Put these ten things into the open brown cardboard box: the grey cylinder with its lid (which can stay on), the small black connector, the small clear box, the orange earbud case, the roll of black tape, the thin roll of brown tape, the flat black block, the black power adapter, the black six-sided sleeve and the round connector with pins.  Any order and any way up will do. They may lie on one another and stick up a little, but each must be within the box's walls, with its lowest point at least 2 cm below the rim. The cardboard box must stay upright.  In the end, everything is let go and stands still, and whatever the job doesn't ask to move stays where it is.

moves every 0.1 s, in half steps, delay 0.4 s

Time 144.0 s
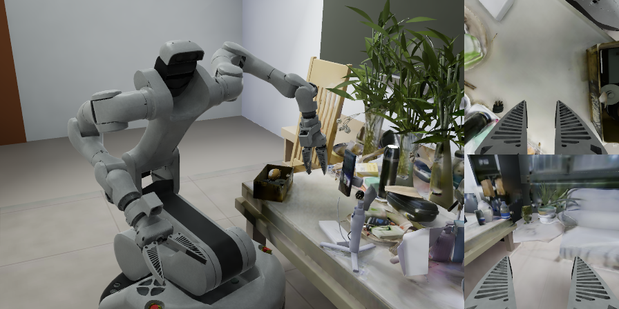C520 R475670501562538431425500433119e388617636 L593684700520598503413516547056e506559724 E500530

L575502493500508494500
L572504490500508494500
L566506490501508496500
L562508492501508496500
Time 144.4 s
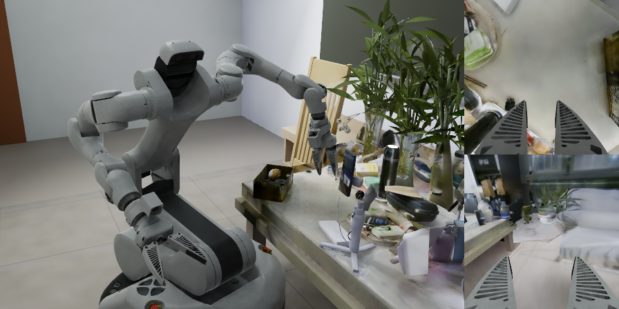C520 R475670501562538431425500433119e388617636 L605684699523597503416519552056e514561723 E500530

L558510491500506494500
L553512492498506496500
L548514492500506497500
L542516493
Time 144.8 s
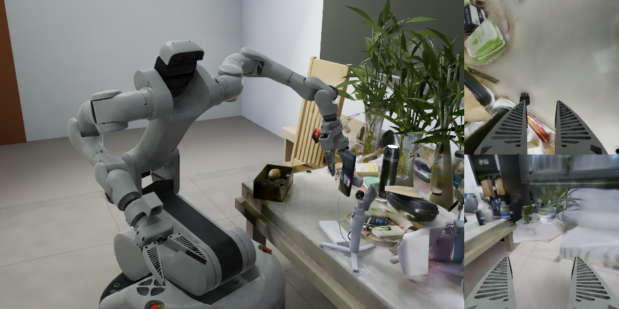C520 R475670501562538431425500433119e388617636 L618686698526596502420521556056e524564721 E500530

L527510495
L521510495500502497500
L520514496
L517514496501502499500
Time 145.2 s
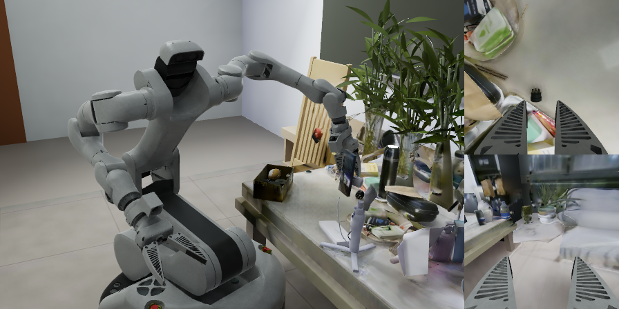C520 R475670501562538431425500433119e388617636 L627688697529596502422522558056e530566719 E500530

L513508498
L507510498
L503512500
L503512500500502500500
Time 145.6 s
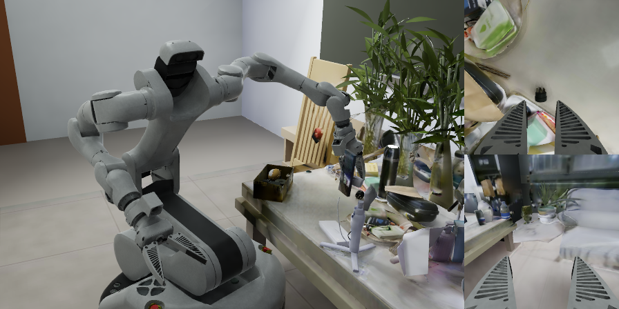C520 R475670501562538431425500433119e388617636 L631691697530596502422523559056e534568717 E500530

L503510500
L503510500
L501508499
hold
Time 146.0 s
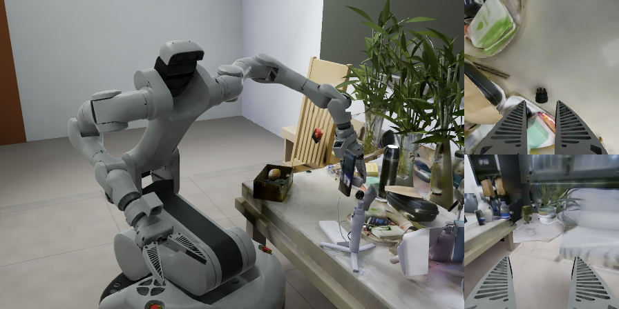C520 R475670501562538431425500433119e388617636 L631693697530596502423523559056e536569717 E500530

hold
hold
hold
L511514500499500499494
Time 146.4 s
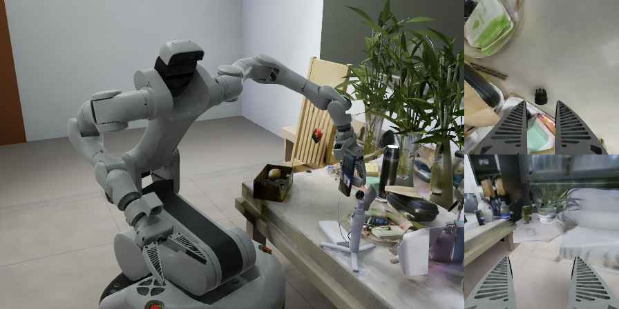C520 R475670501562538431425500433119e388617636 L631695697529596502423523560056e537569716 E500530

L523528499497500497494
L521534498
L514530497
L506518497
L504514498
L506518500
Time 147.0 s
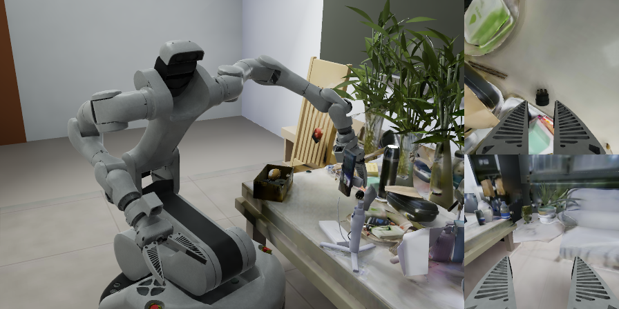C520 R475670501562538431425500433119e388617636 L634699697531595501423524559050e539571715 E500530

L506518500
L504510498500498500500
L501508499
L500510500
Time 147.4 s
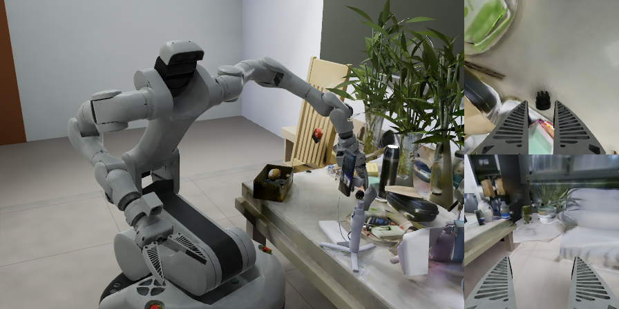C520 R475670501562538431425500433119e388617636 L635703697531595501423524559050e541573713 E500530

L500512500500500503500
L501512501
L500510497
L497506494
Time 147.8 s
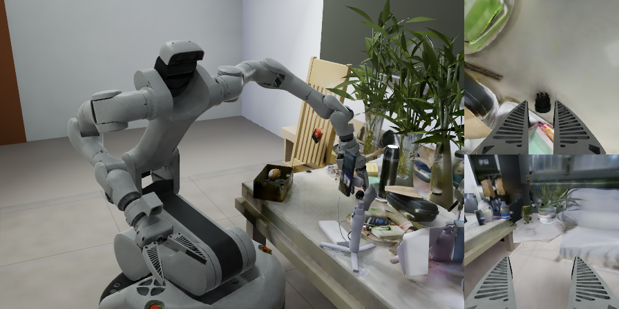C520 R475670501562538431425500433119e388617636 L635706697531595501423524559050e543574712 E500530

L497502494
L497500494
L498500496
L498500496
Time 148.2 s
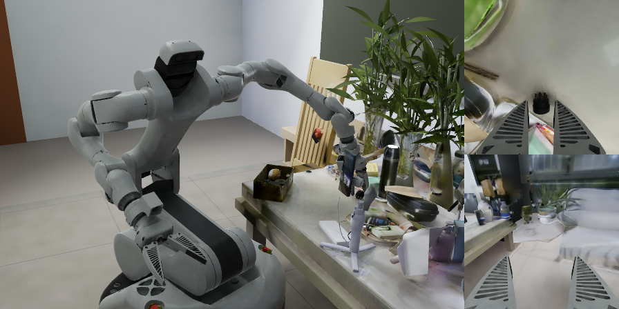C520 R475670501562538431425500433119e388617636 L636707698530595502423523560050e544574711 E500530

hold
hold
hold
hold
L500500500500500500495
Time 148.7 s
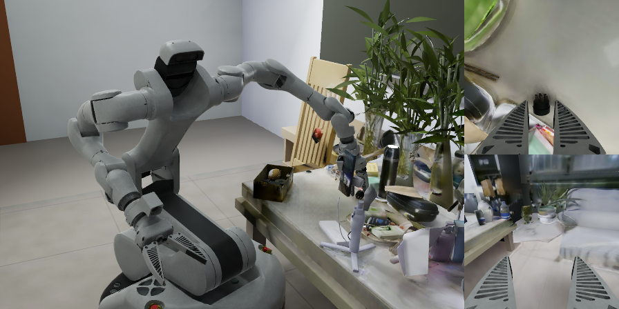C520 R475670501562538431425500433119e388617636 L636707697530596501423523559050e544574711 E500530

L500500500500500500495
L500500500500500500492
L500500500500500500492
L500500500500500500492
L500500500500500500492
L500500500500500500492
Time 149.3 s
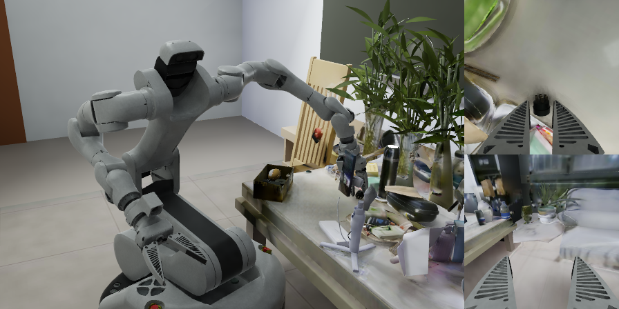C520 R475670501562538431425500433119e388617636 L636707697530596501423523559043e544574711 E500530

L500500500500500500492
L500500500500500500495
L500500500500500500495
L489480500501500501506
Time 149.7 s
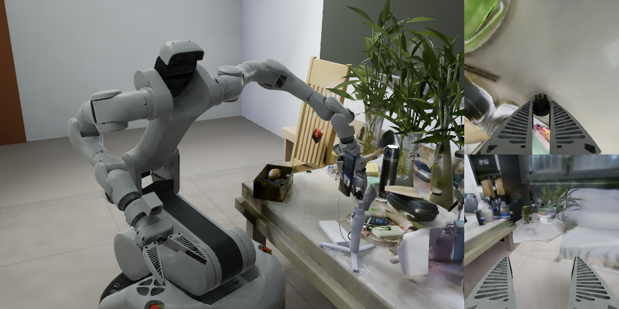C520 R475670501562538431425500433119e388617636 L636707697530596501423523559032e544574711 E500530

L478462504
L479450508
L486446512501498499500
L495468509
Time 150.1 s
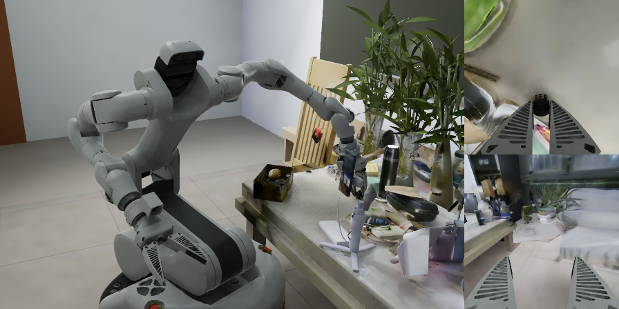C520 R475670501562538431425500433119e388617636 L635706696529596501423523559031e543573712 E500530

L496492510
L499500510
L499500510
L498502509
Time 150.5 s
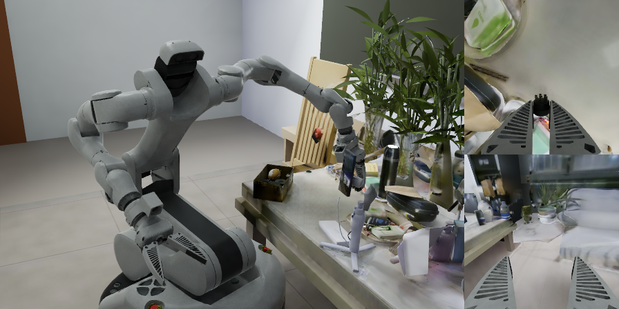C520 R475670501562538431425500433119e388617636 L633696696530595500423524559031e538570715 E500530

L500500506
hold
hold
hold
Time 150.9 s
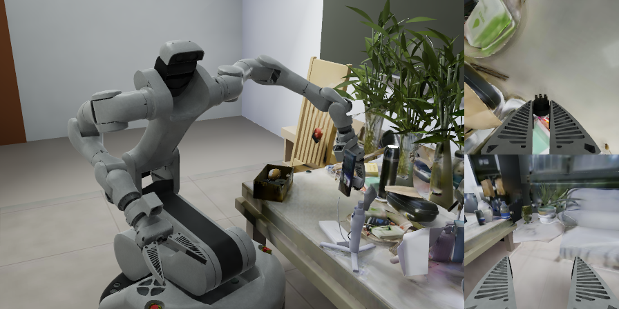C520 R475670501562538431425500433119e388617636 L632697696530596501423524559031e537570716 E500530

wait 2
L473468505500486503500
L448434509499470504500
L432442508494462503500
L428462510494462500500
L453482503496476502500
L455486502496476502500
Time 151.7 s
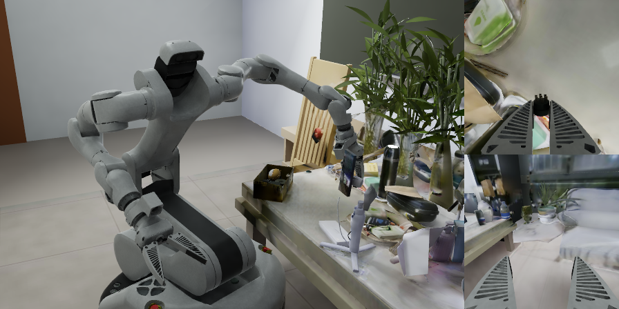C520 R475670501562538431425500433119e388617636 L628690698528596504417522552031e533568718 E500530

L439488501494468500500e465480509
L427488503494460500500e459478509
L424492512496460502500
L427494509494460503500
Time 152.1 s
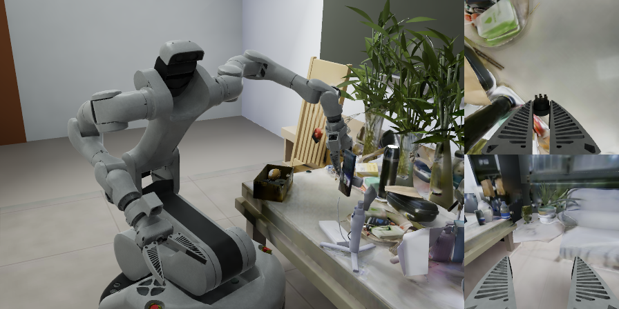C520 R475670501562538431425500433119e388617636 L617685700526596508408522533031e523565722 E500530

L428496507494460503500
L429500503494460503500
L429502503494462503500e471500505
L429500503494462503500e471502505
